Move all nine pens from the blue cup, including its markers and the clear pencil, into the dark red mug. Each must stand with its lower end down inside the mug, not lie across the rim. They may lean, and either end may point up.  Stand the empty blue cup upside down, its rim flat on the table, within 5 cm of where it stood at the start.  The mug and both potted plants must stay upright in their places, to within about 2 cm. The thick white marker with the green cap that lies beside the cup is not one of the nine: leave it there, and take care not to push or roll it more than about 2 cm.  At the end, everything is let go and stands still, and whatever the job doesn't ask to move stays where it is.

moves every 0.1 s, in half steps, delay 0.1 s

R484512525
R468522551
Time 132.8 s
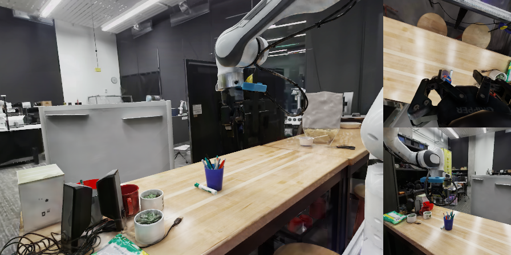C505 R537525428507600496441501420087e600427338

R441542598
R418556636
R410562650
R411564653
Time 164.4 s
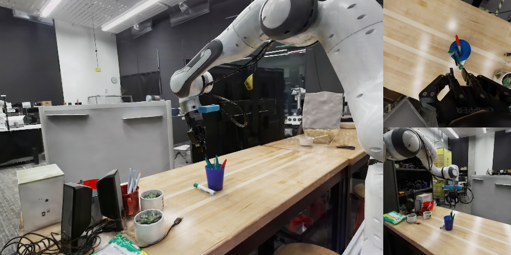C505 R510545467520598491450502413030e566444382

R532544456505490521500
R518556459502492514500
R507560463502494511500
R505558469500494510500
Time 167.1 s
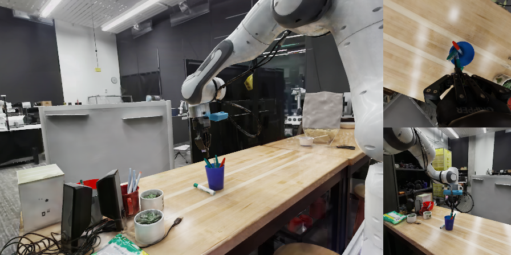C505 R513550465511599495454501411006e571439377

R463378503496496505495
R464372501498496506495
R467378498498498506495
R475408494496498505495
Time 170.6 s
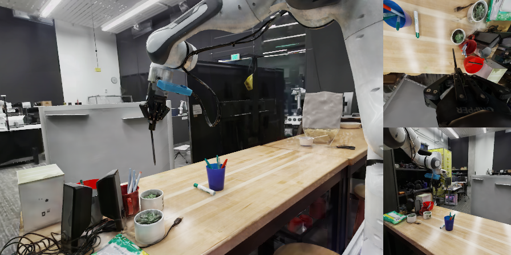C505 R457516441475597503431485429005e568436367

R400514461498528523495
R422516475497522518495
R449514492499516512495
R467510501500512507495
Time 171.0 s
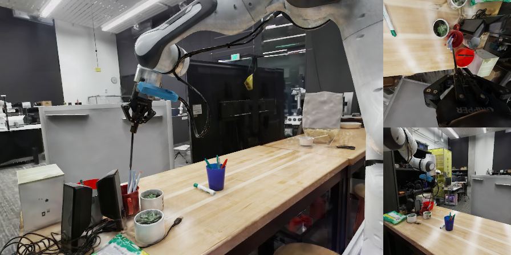C505 R444517434466594506425477438005e565437365

R479508505499508504495
R482506504500506503495
R483506503500506503495
R483506503500506503495
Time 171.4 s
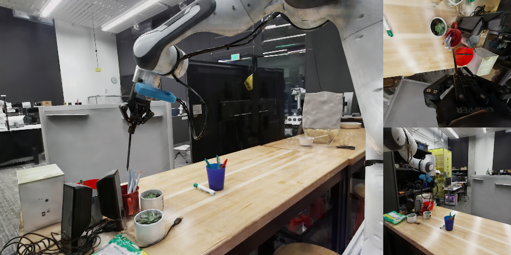C505 R442517434465593507424476439005e564437366

R485506504
R489506502
R493504502
R495500504
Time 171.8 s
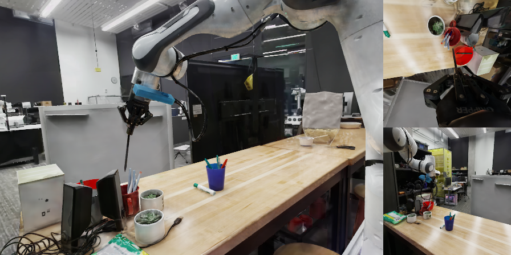C505 R441518434464593507423474441005e564438366

R498498503
R499496504
R499496504
R499496504
R499498502
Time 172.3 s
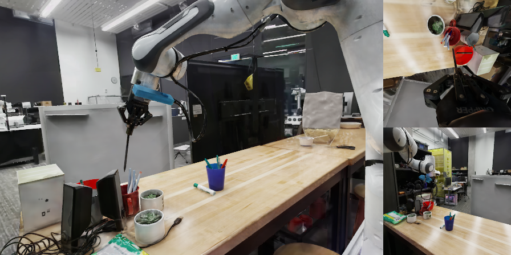C505 R441518434463593508423475441005e563438366

hold
hold
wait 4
R500522490497506500495
R499542482497510500495
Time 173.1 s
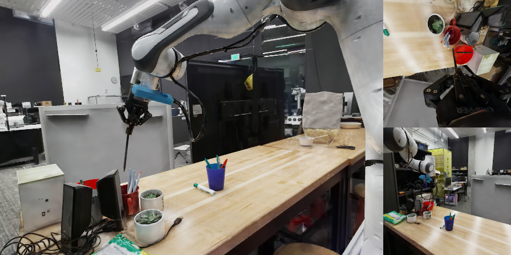C505 R440518434463593508423475441005e563438366

R497572470499510502495
R496592462502506501495
R496602455
R499604454
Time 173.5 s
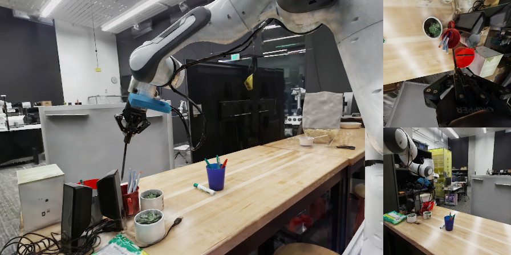C505 R438527430464593508421474444005e561439367

R501594458
R504582464
R505570469
R506564472
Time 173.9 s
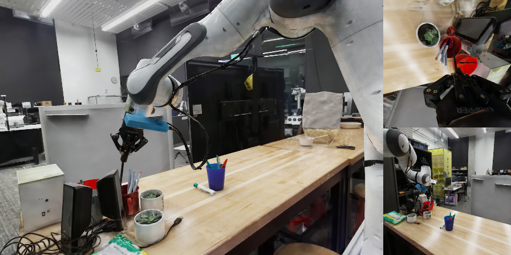C505 R437541424465593507421474445005e557441367

R508554476
R508548479
R508530486
R511518491
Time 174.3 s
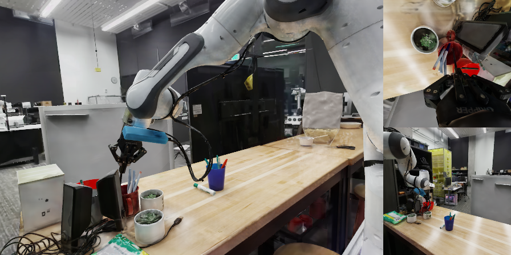C505 R436549421464593508421474445006e555443368

R514518491
R514518491
R516520492502500501514
R516520492502500501511
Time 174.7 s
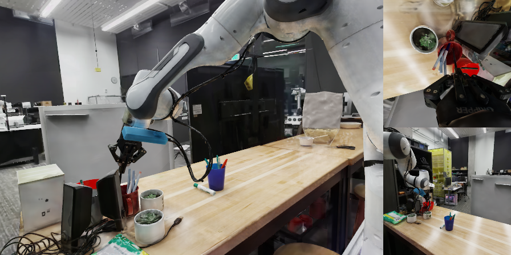C505 R435549421464593508421474445006e555443368

R516520492500500500510
R510508497
R507468508
R507434515
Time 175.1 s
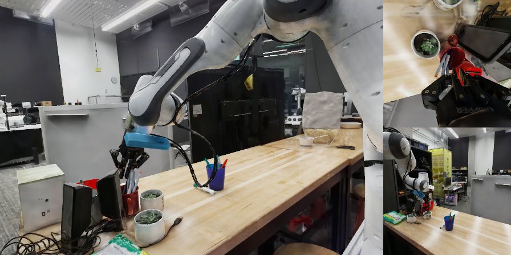C505 R438553419464593508421475445016e555443368

R541408535500490500500
R575392553498478496500
R617410571495458494500
R642434577493442492500
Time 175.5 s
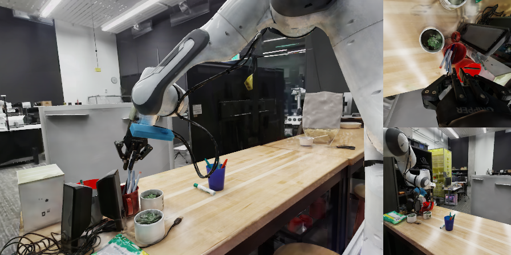C505 R443545424465593507423476441016e559440367

R656460574491432496505
R658476568490430497505
R653482562489428502506
R647480560489428505500
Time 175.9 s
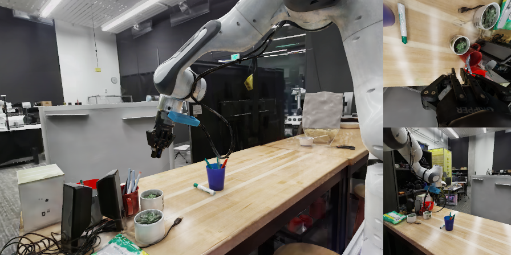C505 R466542438470595493443477421021e569437369

R643478562489426509500
R639474567488428513500
R633474572487428518500
R629478577485428521500
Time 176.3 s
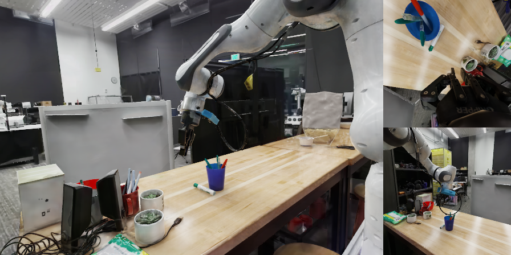C505 R491543448476595479472472408024e574437374

R623486582483430523505
R621492586482430524506
R606496582484438525505
R594498578487442525500
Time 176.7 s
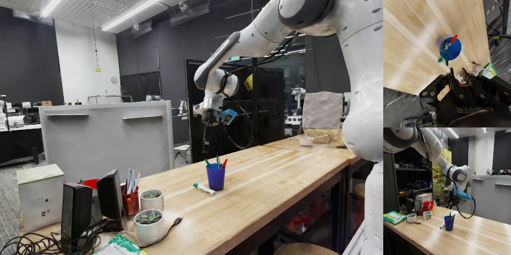C505 R514543458478591463505464407029e578440382

R567494564490454520500
R547490551493464517500
R520482534496474512500
R502476524497482510500
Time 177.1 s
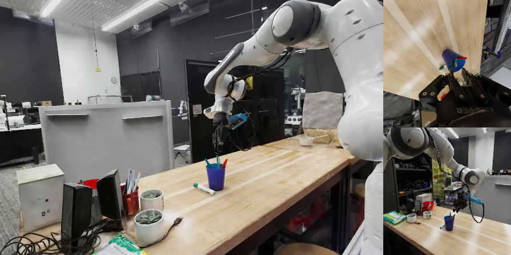C505 R526546466480587455525460412030e580445391

R495474516500488507500
R495472514500490507500
R496474512500490507500
R496474512500490507500
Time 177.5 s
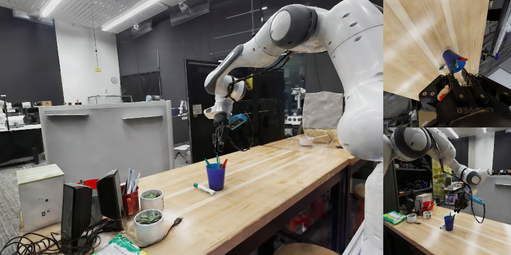C505 R527546467480586453528459413030e579447393

R497480510501494506500
R499488509
R501496506
hold
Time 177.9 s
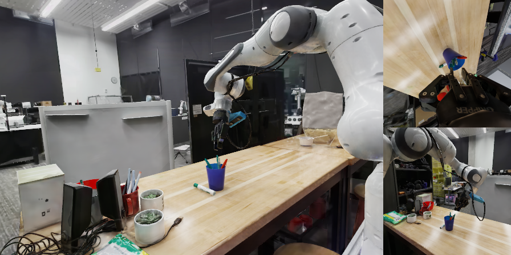C505 R526543468480586453532461414030e579447393

hold
hold
hold
R497498498
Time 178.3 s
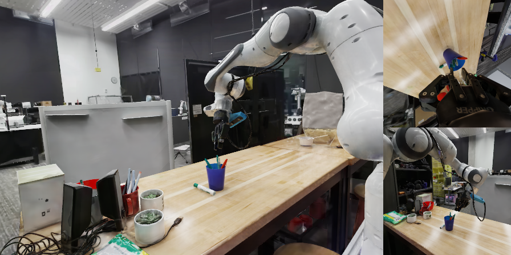C505 R527544468480586453533460414030e579448394

R497498498
R497498498
R497498498
R497498498
R502508494499512494500
R507518490499522487500
R506532482499522487500
R502546474500516490500
R495554466502510494500
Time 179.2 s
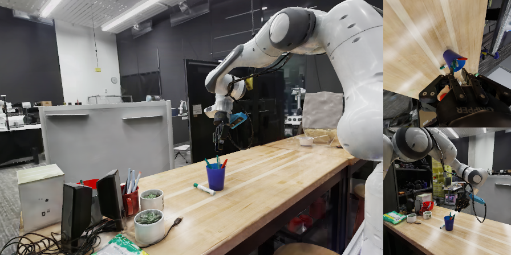C505 R527546468480586453526458413030e579448394

R492556464502508494500
R490552466504506495500
R491546469504506495500
R495530476504506495500
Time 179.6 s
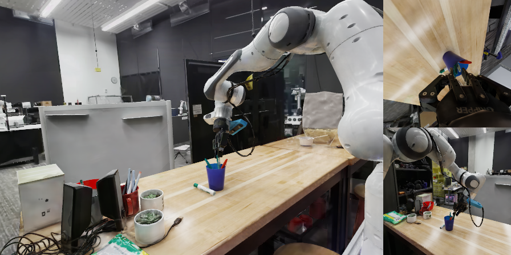C505 R526553464480586452525457413030e578448394

R499516484504506498500
R500508490504506498500
R501504491504506498500
R503502492504506498500
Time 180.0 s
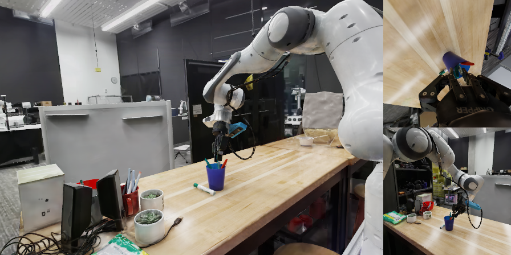C505 R525556463481586452524457413030e578448393

R503502492504506498500
R503500492502506497469
R503498492502504497469
R502498494501502498473
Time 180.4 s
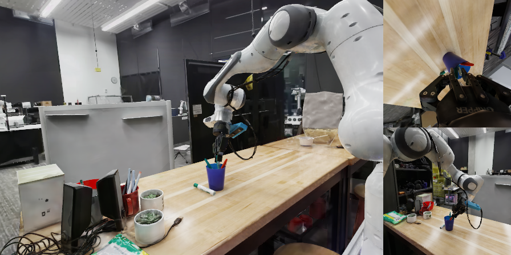C505 R525556462480586454522458412023e578447393

R500500497501500498480
R501504498500500500481
R500504500500498500481
hold
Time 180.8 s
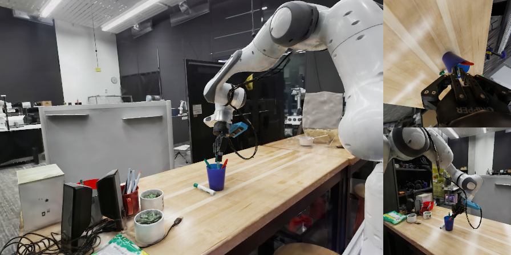C505 R526556461480587455521459411019e578446391

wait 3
R501476508
R501450516
R500406530
R501370543
R501346546
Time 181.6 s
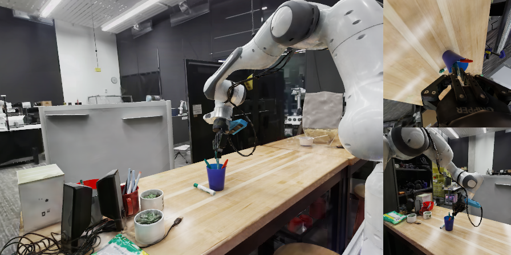C505 R525550463480587455522459411018e579445391

R503340544
R505370534
R508402526
R509444519496500495490
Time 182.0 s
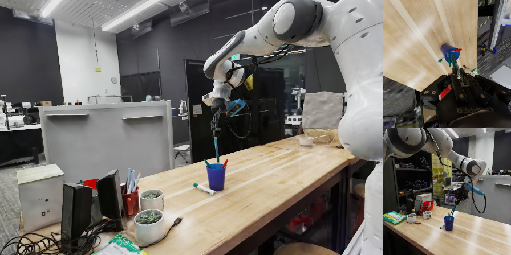C505 R524529468479587456523461411018e580444389

R508474513496500495490
R510490510496500495490
R509496509495500496490
R509498509495500496490
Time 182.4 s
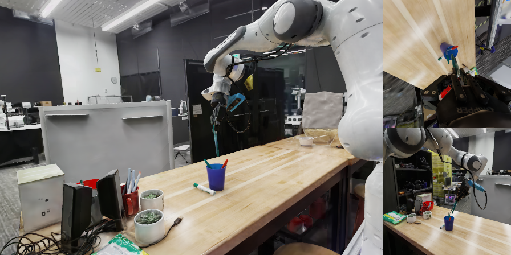C505 R524524469479587456522461411018e580444389

R509498509495500496490
R506498512
R502496511
R500496507
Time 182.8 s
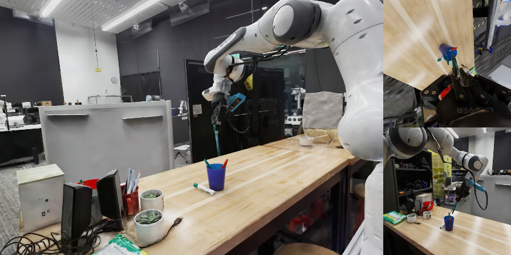C505 R526524469480587454522459412018e580445390

R498498503
hold
R497498498
hold
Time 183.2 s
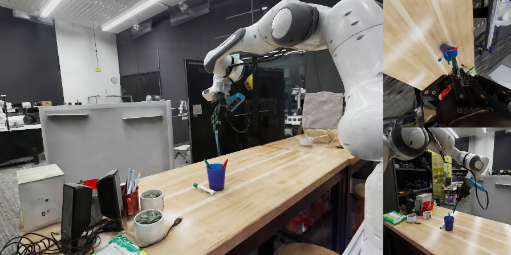C505 R525524470480587454522458412018e580446392

hold
hold
hold
R478496486502498501490
R453494473503496502490
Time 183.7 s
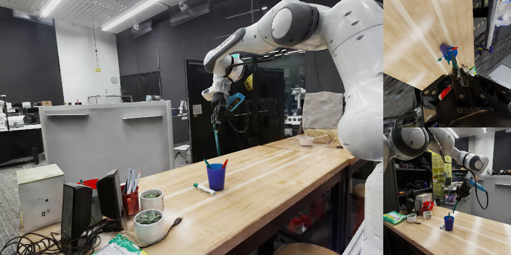C505 R525523470480587454522458412018e579446392

R409488451506494505490
R377484435510494507490
R353480423511494508490
R346480412512494511490
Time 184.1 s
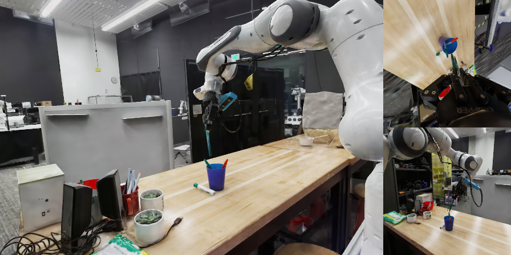C505 R512522465481587455526460412018e577445390

R348482409512494511490
R353486410512494511490
R355490414511496513490
R355492414511496513490
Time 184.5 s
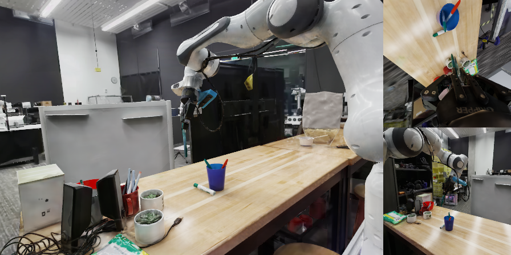C505 R488519452480589458533466412018e571444385

R355496417511496513490
R354498418509496511490
R353504420509494511490
R349508425509494511490
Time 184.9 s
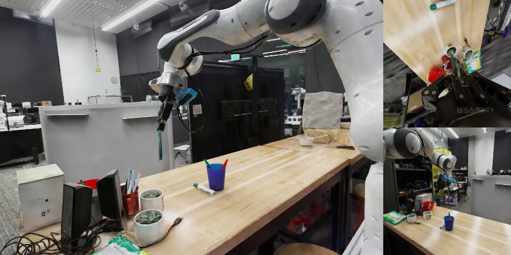C505 R466517439478590462538472412018e566444381

R359512439510494510490
R371514450509494509490
R399514468508496506490
R421514482506498505490
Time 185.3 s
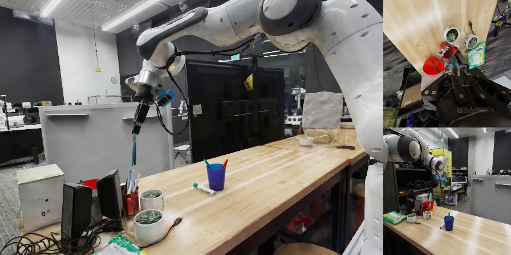C505 R446517427475590464543477413018e559447380

R450512498505500504490
R468508506
R481506509
R485504507
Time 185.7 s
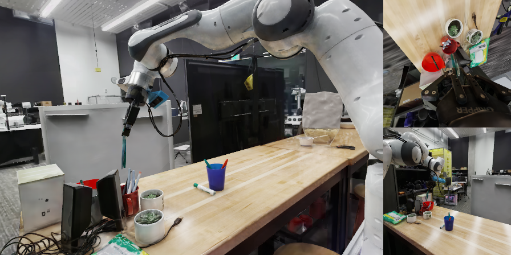C505 R440518425475590464544478413018e555449381

R488504506
R489506505
R490506503
R492506501
